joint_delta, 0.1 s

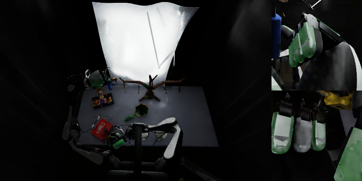R joints -37 -107 71 -99 40 -91, 208 232 63, 32 62 -72, 88 -47 -2, 34, tips 38 102 68, 42 42 74, 23 75 5, 37 73 -8, 46 76 -27. L joints -33 -50 96 104 -72 -19, 507 227 402, 19 -62 -76, 19 -73 65, 19, tips 22 -94 80, 22 -48 82, 17 -74 18, 35 -74 8, 51 -73 -3. Camera -157 2 1291, 56 2 -83, 4 -100 0

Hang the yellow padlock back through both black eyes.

R502508503501501500466t500500500i500500500 L500500500500500500481t500500500i500500500
